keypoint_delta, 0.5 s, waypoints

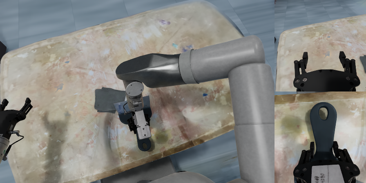R 12 764 169, 12 90 -41, -96 0 -27, 42. L -413 584 217, -6 29 95, 100 -1 6, 70. Camera 820, 0 91 41, 100 0 0

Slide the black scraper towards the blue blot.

R583504676399500478480500525
